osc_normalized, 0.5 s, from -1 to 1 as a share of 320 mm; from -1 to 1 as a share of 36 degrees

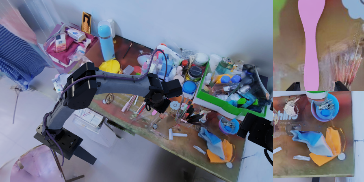R 275 -358 314, 47 1 -88, -2 -100 -2, 90. L 336 -40 59, 24 -8 -97, -16 -99 4, 28. Camera -17 -110 800, 44 24 -87, 47 -88 0

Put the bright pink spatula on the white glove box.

[0.000, 0.000, 0.000, 0.000, 0.000, 0.000, -1.00, -0.018, 0.013, -0.083, 0.046, 0.032, -0.005, 0.37]
